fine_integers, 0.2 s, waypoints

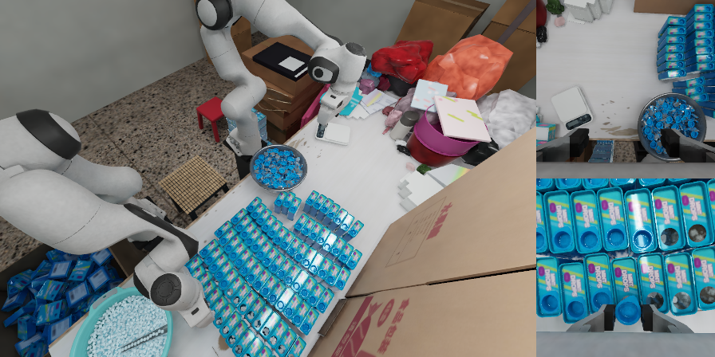R 420 -329 116, -1 0 -100, 99 -15 0, 28. L 360 491 341, -1 -2 -100, 2 -100 2, 78. Camera 623 -193 957, -36 39 -85, 74 68 0
41999,-32893,11624,-23821,-20477,109,2802,35959,49127,34097,31219,383,-93,7800

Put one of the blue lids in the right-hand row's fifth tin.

42113,-32882,10752,-23866,-20474,105,2663,35958,49103,34099,31219,382,-93,7800
